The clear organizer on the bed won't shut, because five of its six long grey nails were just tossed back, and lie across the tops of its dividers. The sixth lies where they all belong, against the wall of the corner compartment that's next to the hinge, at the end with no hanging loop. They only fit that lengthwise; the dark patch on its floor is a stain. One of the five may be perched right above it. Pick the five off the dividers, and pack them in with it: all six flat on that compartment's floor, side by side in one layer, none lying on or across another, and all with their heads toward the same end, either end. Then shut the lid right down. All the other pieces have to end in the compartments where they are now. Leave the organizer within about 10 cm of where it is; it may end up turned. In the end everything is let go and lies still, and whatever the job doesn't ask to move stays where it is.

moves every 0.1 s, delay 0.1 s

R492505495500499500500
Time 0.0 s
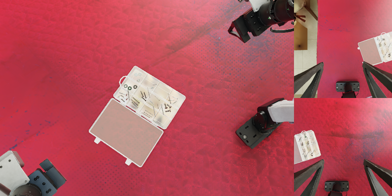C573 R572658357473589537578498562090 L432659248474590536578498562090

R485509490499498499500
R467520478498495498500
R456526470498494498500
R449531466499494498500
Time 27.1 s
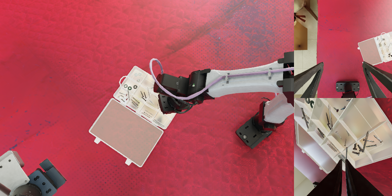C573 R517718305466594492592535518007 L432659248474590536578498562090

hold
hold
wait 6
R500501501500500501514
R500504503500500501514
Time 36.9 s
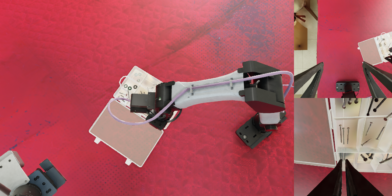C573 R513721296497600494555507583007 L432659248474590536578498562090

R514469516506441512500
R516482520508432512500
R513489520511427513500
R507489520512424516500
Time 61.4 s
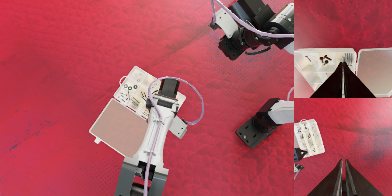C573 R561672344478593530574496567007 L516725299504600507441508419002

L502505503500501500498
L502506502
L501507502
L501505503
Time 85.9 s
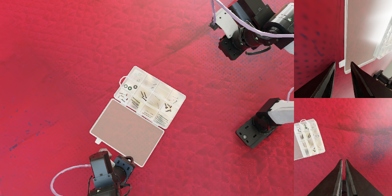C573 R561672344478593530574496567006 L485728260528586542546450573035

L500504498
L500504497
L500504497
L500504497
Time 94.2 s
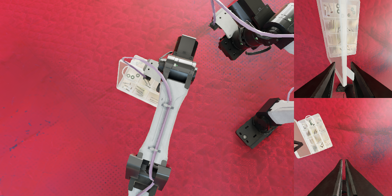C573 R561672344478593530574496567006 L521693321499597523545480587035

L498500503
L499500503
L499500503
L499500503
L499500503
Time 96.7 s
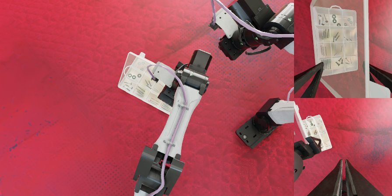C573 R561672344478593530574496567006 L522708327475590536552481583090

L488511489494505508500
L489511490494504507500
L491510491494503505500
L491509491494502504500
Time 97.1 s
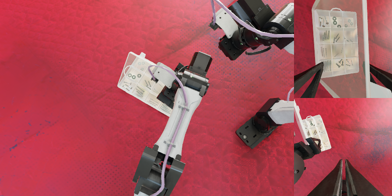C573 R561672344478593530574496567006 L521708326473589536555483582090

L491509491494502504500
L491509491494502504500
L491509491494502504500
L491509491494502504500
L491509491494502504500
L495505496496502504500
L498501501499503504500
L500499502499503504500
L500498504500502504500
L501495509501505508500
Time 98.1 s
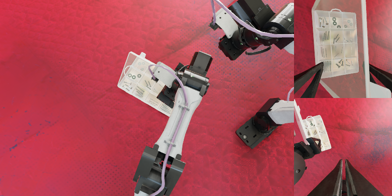C573 R561672344478593530574496567006 L521709326472589536555484582090

L502493512502508512500
L501493510501508511500
L499493507501510514500
L496493506501511517500
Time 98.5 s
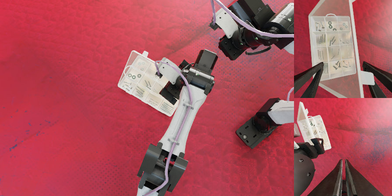C573 R561672344478593530574496567006 L523708330468586540560486579090

L495494505501510514500
L497495506501510515500
L498497507501511517500
L498498509501512521500
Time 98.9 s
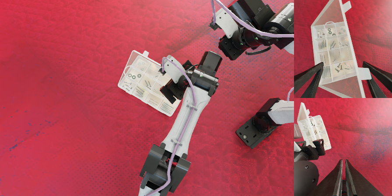C573 R561672344478593530574496567006 L522706330461581544568494573090

L500500509500513523500
L499501508500511521500
L498499508499509517500
L497496507500506512500
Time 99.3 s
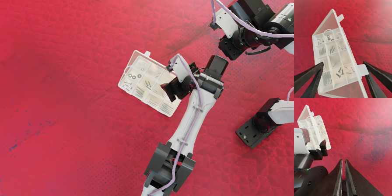C573 R561672344478593530574496567006 L523707332452573549576507565090

L496494505500503508500
L496494504501502505500
L497494503501501504500
L497495502500501503500
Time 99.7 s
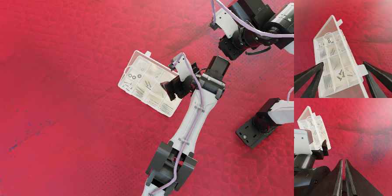C573 R561672344478593530574496567006 L523707333449570550577511562090

L497496502
L497497502
L498499501
hold
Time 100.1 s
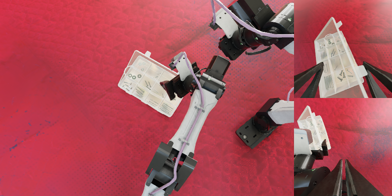C573 R561672344478593530574496567006 L523706334448569551578513562090

hold
hold
L501504502
L503507503501501500500
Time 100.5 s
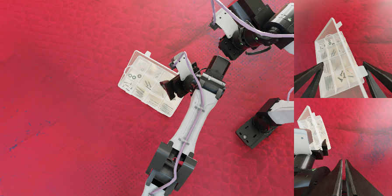C573 R561672344478593530574496567006 L523706334448569551578513561090

L505515505501501501500
L507522506501502502500
L507528506
L507528504501501502500
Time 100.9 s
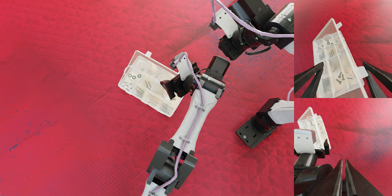C573 R561672344478593530574496567006 L523708335447568551578514561090

L505520502
L505517500
L504516499
L504516499
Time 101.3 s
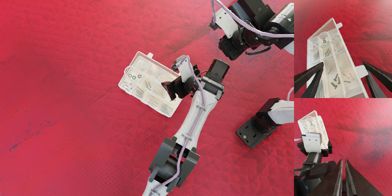C573 R561672344478593530574496567006 L525715336447566552578515561090

L503517499
L503517498
L502516498
L502514497
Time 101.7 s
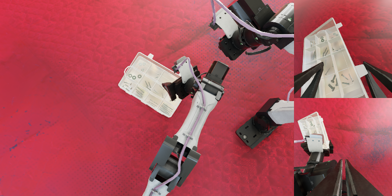C573 R561672344478593530574496567006 L526718336447566553578515560090

L502514497
L502514497
L502512497
L502512497
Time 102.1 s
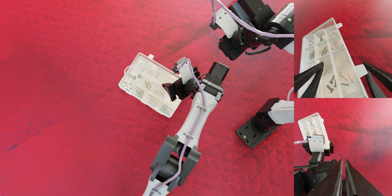C573 R561672344478593530574496567006 L526719336446565553578515560090

L502512497
L502511497
L502511496
L502511497
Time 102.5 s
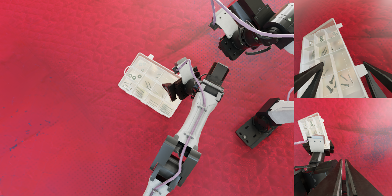C573 R561672344478593530574496567006 L526719337446565554578515561090

L502511497
L502510497499500497500
L502509497499500497500
L502508498499499496500
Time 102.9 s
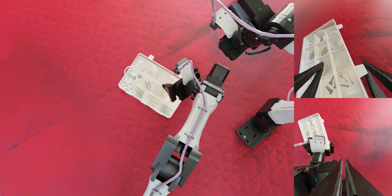C573 R561672344478593530574496567006 L526720336444563554578518560090

L504504500500499494500
L503503501500498494500
L503503501500498494500
L503503501500499494500
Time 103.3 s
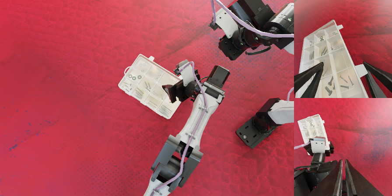C573 R561672344478593530574496567006 L526721335444563554578520559090

L503504501501499495500
L503504501501499495500
L503504501501499495500
R500500500500500500540 L502501500500500498500
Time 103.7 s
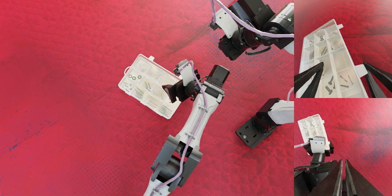C573 R561672344478593530574496567006 L526721335444564553578519559090

R500500500500500500540 L501498500500500500500
R500500500500500500540 L501499500
R500500500500500500540 L502499501
R500500500500500500534 L503499502
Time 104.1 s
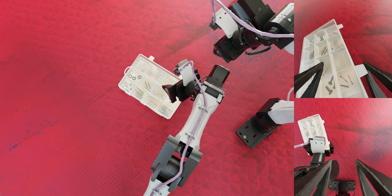C573 R561672344478593530574496567065 L526721335444564553578519559090

R500500500500500500515 L504499504
L505499505
L506498506
L508497507
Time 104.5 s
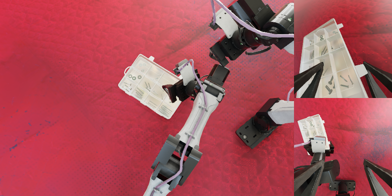C573 R561672344478593530574496567089 L526721335444565552578520559090

L510496508
L513496506503501499500
L516495503503501499500
L518483498505502499500
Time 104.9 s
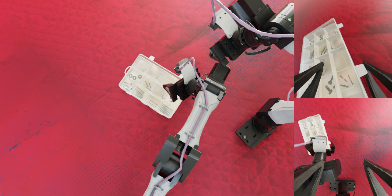C573 R561672344478593530574496567089 L526721336443565550577521560090

L520470494506503499500
L511461486504502499500
L500450481503501497500
L490443481503501497500
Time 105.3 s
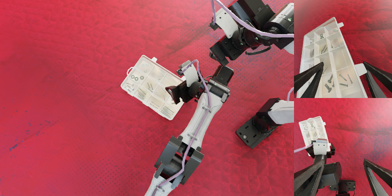C573 R561672344478593530574496567089 L529722334444566550577522559090

L490445491505501500500
L492451501507502503500
L493461506507502505500
L492468505505502507500
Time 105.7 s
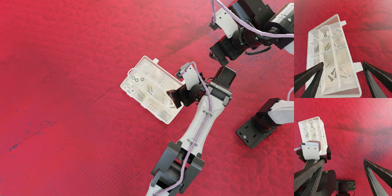C573 R561672344478593530574496567089 L530716328450572548579515560090

L491467504505502508500
L491466504505502508500
L491466504505502508500
L491469504505501508500
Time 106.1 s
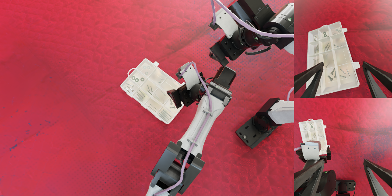C573 R561672344478593530574496567089 L530714328450571549579514560090

L492478503504501507500
L494490503502500505500
L496498501501500504500
L498502501
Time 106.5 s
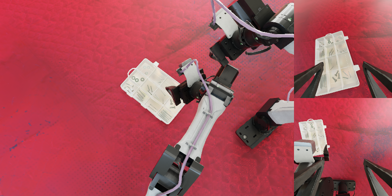C573 R561672344478593530574496567089 L528707329447567552579516559090

L500503501
L501504500
L501504500
L501504500
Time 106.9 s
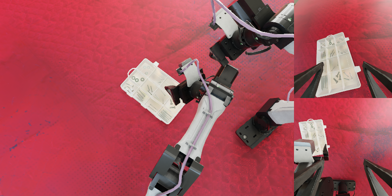C573 R561672344478593530574496567089 L527706329446565553579517559090

L501504500
L501504500
L501504500
L501504500
L501504499
L501504499
L501504499
L501504499
L501504499
L501504499
L501504499
L501504499
L501504500
L500504499
L500504499
L500504499
L501502500
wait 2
R506493506501501501500
R511486511501502502500
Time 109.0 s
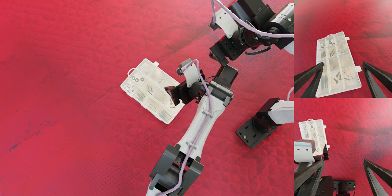C573 R561672345478593530574496567089 L527707329446566552579518559090

R518476519503502504500
R521470522504501505500
R521471522504500505500
R518475518502499504500 L493495494500500499500
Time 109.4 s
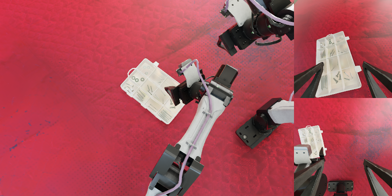C573 R567665351476590535579497561089 L527707329446566552579518559090

R515478515501498503500 L486490488499500498500
R507487508500496502500 L477481480499500496500
R502494502500496501500 L472460480503499493500
R498499498499496501500 L469447482506499492500
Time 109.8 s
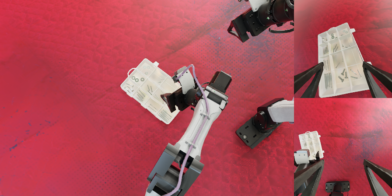C573 R572658357474589538580498560089 L522713322445569547578523558090

R499499498 L479452491507500493500
L480462488504501494500
L478471483502502495500
L471471475500502496500
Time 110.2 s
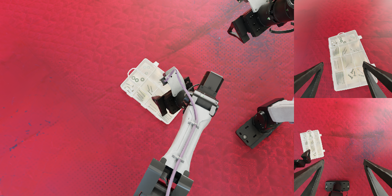C573 R572659356473589537579499562089 L515703317448570548578516561090

L477469484502501496500
L479465487503501495500
L481469487503502496500
L479474481500502497500
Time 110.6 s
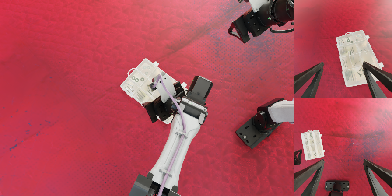C573 R572658356472589537578499562089 L508698312450572547578514561090

L480474483501502497500
L483475487501502497500
L488480490501502498500
L490482492
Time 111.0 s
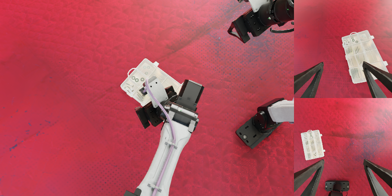C573 R572658356472589537578499562089 L501694307452575546578513561090

L491484491
L490483491501502499500
L490480492
L490480493502501498500
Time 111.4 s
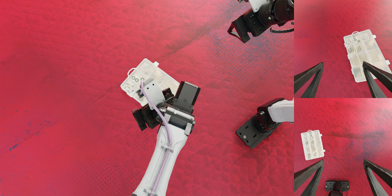C573 R572658356472589537578499562089 L499693305453575545579513560090

L490481492
L491483492
L493485493
L495486494
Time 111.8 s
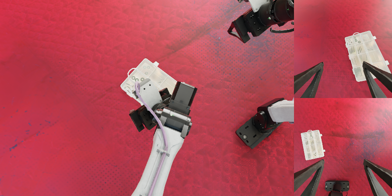C573 R572658356472589537578499562089 L497691304453576546579512561090

L495487495
L495487495
L496488496
L498492498
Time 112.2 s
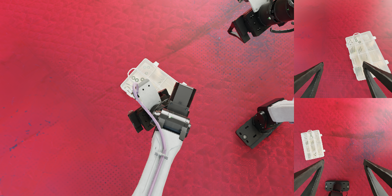C573 R572658356472589537578499562089 L497689303454576547579511560090

L499498499
hold
L500502500
hold
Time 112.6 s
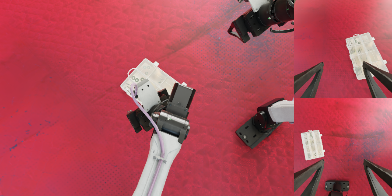C573 R572658356472589537578499562089 L496687302454575547579511560090

hold
hold
hold
hold
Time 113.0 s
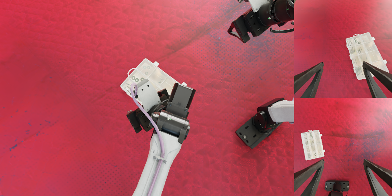C573 R572658356472589537578499562089 L496687302454575547579511560090

hold
hold
hold
hold
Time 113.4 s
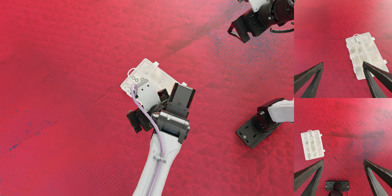C573 R572658356472589537578499562089 L496687302454575547579511560090

hold
hold
hold
hold
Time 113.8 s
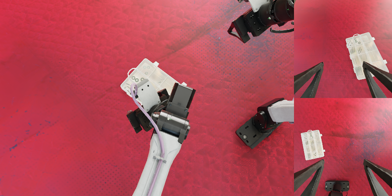C573 R572658356472589537578499562089 L496687302454575547579511560090

done
